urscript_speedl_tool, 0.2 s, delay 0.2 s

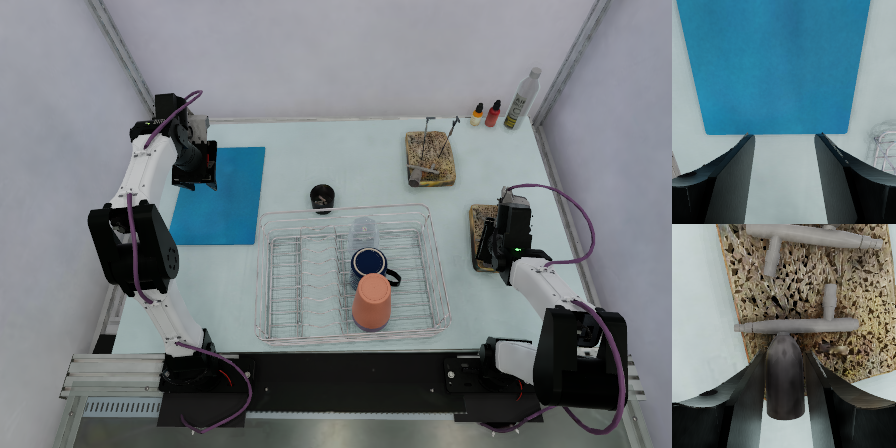R 347 906 458, 18 74 65, 96 -1 -27, 28. L -342 805 594, 0 92 40, 100 0 0, 48. Camera 952, -2 86 51, 100 3 0

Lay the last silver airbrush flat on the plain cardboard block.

speedl(in_tool([-0.001, 0.001, 0.000, 0.01, 0.03, 0.00]), a=5) # right
rq_move(124) # right
speedl(in_tool([0.000, 0.000, 0.000, 0.00, 0.00, 0.00]), a=5) # left
rq_move(111) # left
